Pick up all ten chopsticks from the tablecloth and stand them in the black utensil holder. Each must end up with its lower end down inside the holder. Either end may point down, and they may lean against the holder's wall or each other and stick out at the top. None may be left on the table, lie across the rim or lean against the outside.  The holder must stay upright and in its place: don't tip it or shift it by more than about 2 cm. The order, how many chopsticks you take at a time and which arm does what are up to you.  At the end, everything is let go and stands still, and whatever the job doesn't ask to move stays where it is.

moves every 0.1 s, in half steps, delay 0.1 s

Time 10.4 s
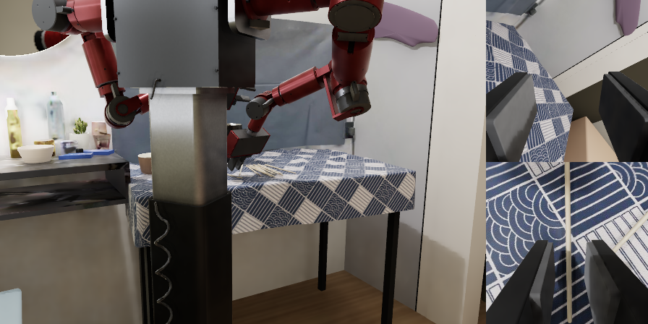C511 R491569585461582542574500568018e566490511 L509506635588514545536418455040e401521559

R499504502
R499506502
R497506501e498492506
R498504499e500490506
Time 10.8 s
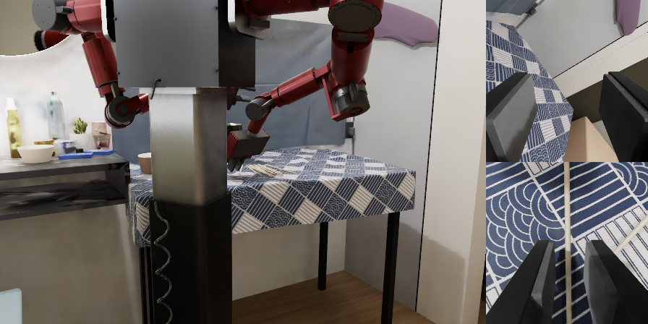C511 R491570585461582542574501568018e565490511 L509506635588514545536418455040e401521559

R500504500
R499504502
R499504502
R497504501
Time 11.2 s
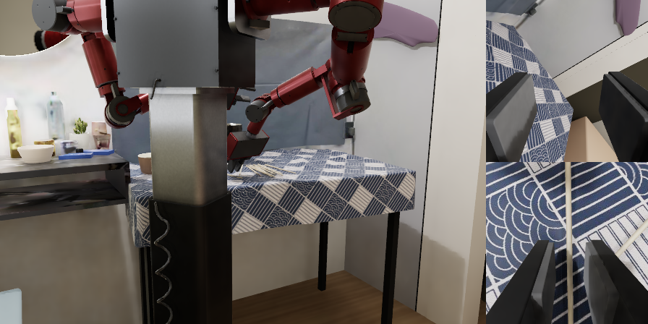C511 R491571585461582542574500568018e565490512 L509506635588514545536418455040e401521559

R497506501
R498506499
R498504499
R499504502
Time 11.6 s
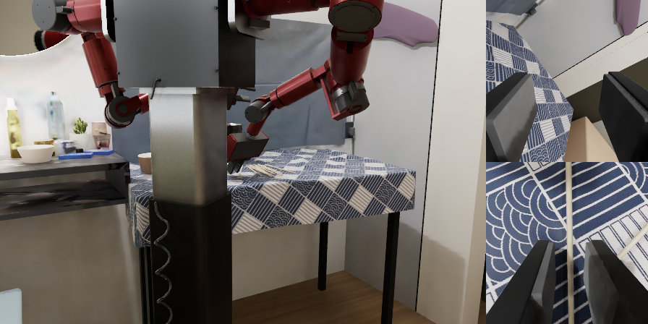C511 R490572585461582542574500568018e564490512 L509506635588514545536418455040e401521559

R499504502
R498506499
R498504499
R500504500e500490506
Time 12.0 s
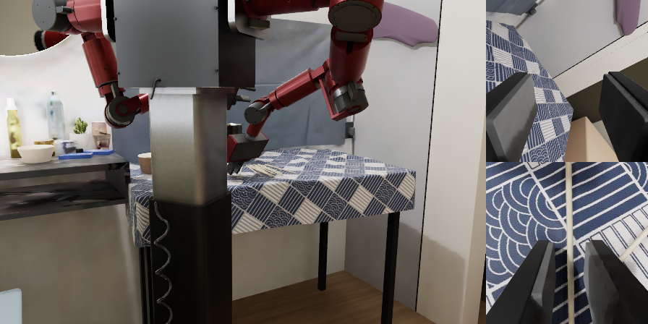C511 R490573585461582542574500568018e563490512 L509506635588514545536418455040e401521559

R500504500e500490506
R501504503
R500504500
R500504500
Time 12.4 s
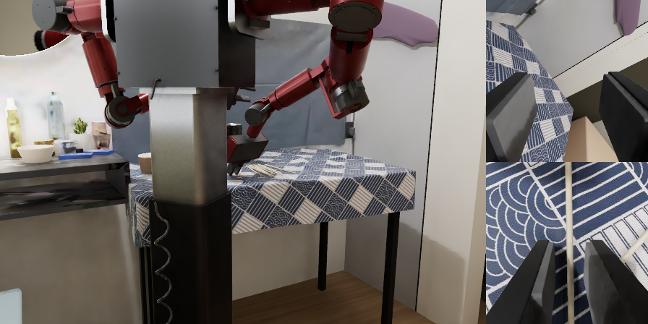C511 R490574586461582542573500568018e562489512 L509506635588514545536418455040e401521559

R500506500
R498506499
R498504499
hold
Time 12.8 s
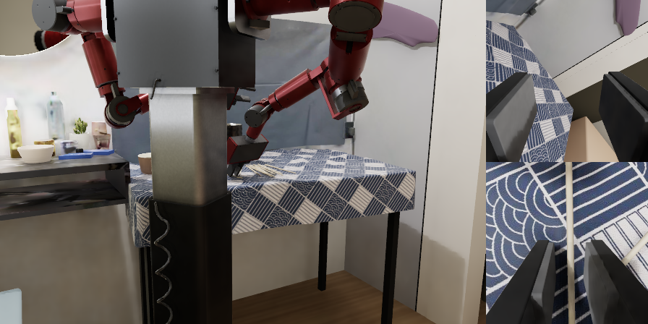C511 R490575586461582542574500568018e562489512 L509506635588514545536418455040e401521559

R500502500
hold
hold
R500502500
hold
hold
R500502500
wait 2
R500500500
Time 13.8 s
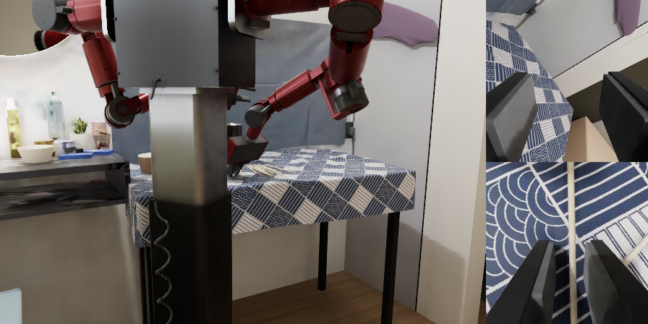C511 R490575585461582542573500568018e562490512 L509506635588514545536418455040e401521559

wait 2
R499502502
R501504503
R500502500500500500495
R500500500500500500495
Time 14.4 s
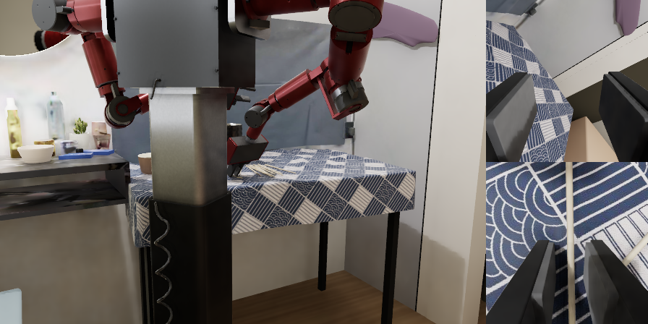C511 R490575586461582542574500568015e562490512 L509506635588514545536418455040e401521559

R500500500500500500493
R500500500500500500495
R500502500500500500495
R500500500500500500495
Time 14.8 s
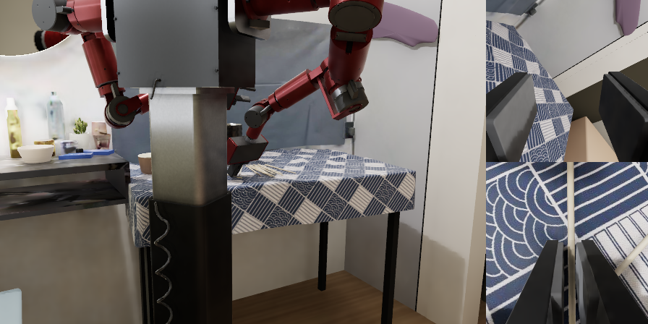C511 R490575586461582542574500568003e562490512 L509506635588514545536418455040e401521559

hold
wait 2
R497490497500500500505
R492480493
R490476492
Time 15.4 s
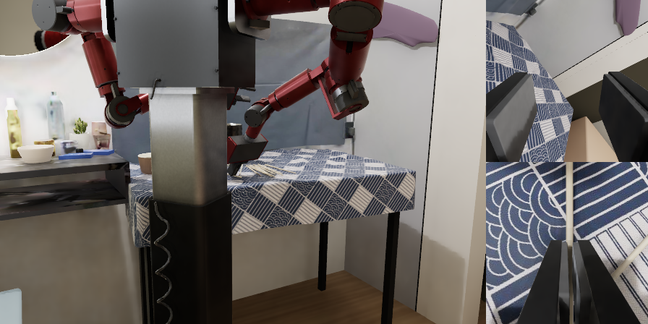C511 R489573585461582542573500568003e563489512 L509506635588514545536418455040e401521559

R490476492
R495486496
R498496499
hold
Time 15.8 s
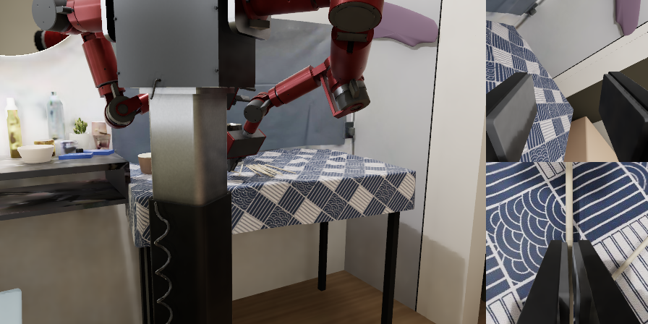C511 R488570583461582542573500568003e565489512 L509506635588514545536418455040e401521559

hold
R515482511507502505500
R528466520513502512500
R537466520513502512500
R539466520513504512500
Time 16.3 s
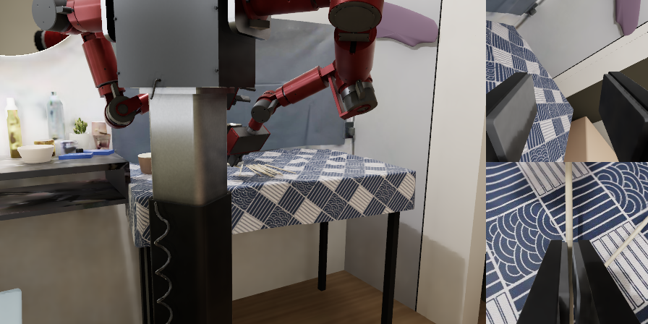C511 R492564587456576548574499567003e572490510 L509506635588514545536418455040e401521559

R540462523514504512500
R542460524514502512500
R541462521514502512500
R539464520513504512500e536514471
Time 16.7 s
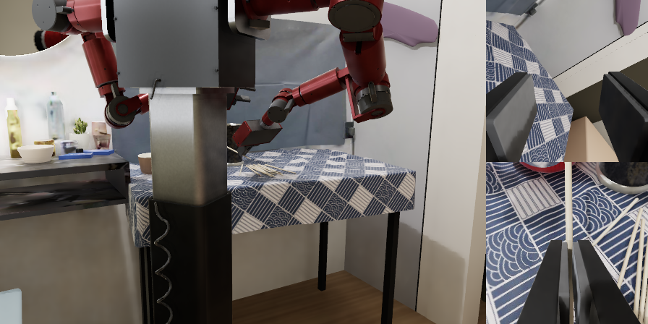C511 R500554592450565557575499566003e582492504 L509506635588514545536418455040e401521559

R537466520513504512500
R537464521513502512500
R537466520513502512500
R538464522513502510500
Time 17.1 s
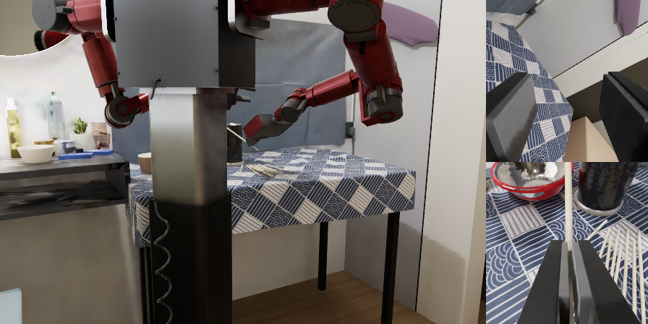C511 R508546597446554564576499565003e588494499 L509506635588514545536418455040e401521559

R538464522513502512500
R541458526516504513500
R540460523514504512500
R537466520513502512500e518496488
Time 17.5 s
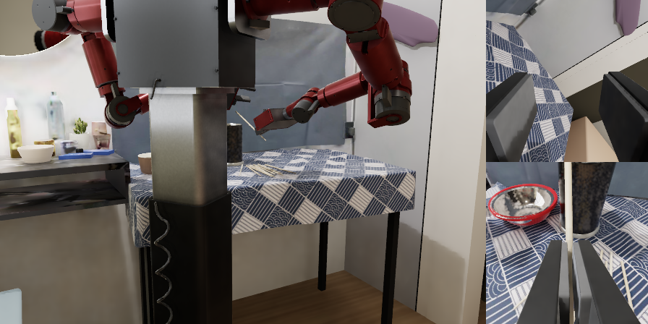C511 R515537602442541570577500564003e593494496 L509506635588514545536418455040e401521559

R539464520510502508500
R539466520505502504500
R536462523
R533460524
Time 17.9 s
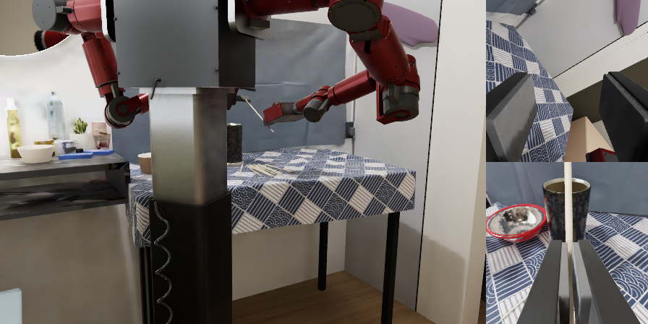C511 R523529606441535573578501563003e596490497 L509506635588514545536418455040e401521559

R507462531
R481466535
R482480518
R494494504
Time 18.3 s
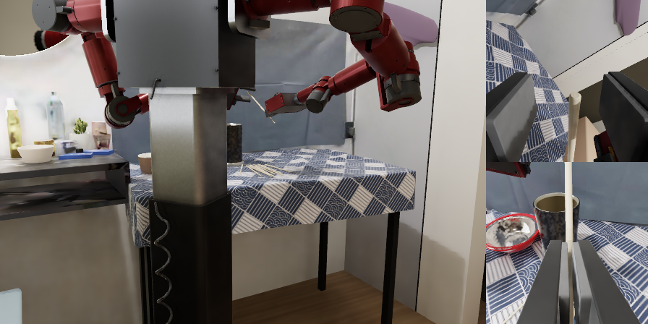C511 R523523612441535573578500563003e597483501 L509506635588514545536418455040e401521559

hold
hold
L500500500500500500495
L500500500500500500495
L500500500500500500490
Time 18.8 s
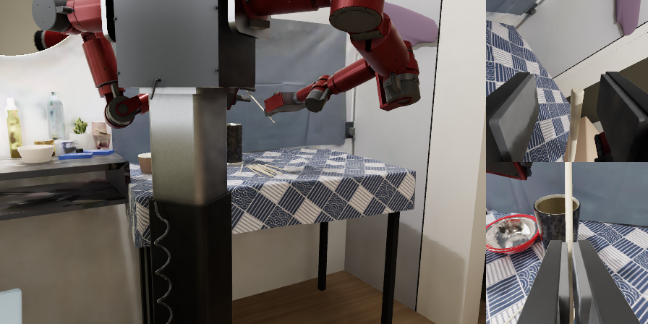C511 R523523612441535573578500563003e596483502 L509506635588514545536418455036e401521559

L500500500500500500490
L500500500500500500490
L500500500500500500490
L500500500500500500490
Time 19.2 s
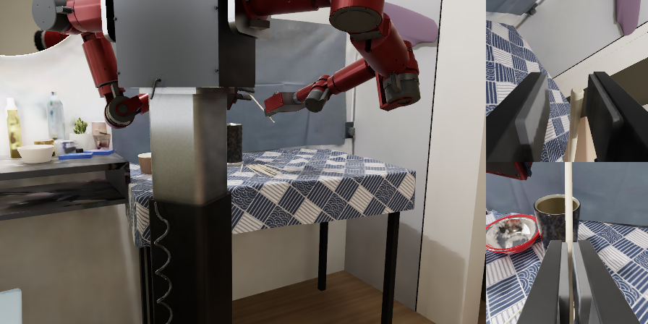C511 R522523612441535573578500563003e596483502 L509506635588514545536418455020e401521559

L500500500500500500490
L500500500500500500492
L500500500500500500494
L500500500500500500495
